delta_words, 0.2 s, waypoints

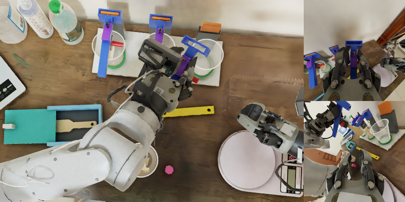R 197 819 105, -85 15 50, 45 70 55, 24. L 67 722 202, 54 33 78, 84 -12 -53, 19. Camera 1007, 0 99 16, 100 0 0

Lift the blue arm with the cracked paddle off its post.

R right 0 tipaway 0 open 1 L right 23 up 6 away 23 tipnear 3 ccw 6 tipleft 3 close 19
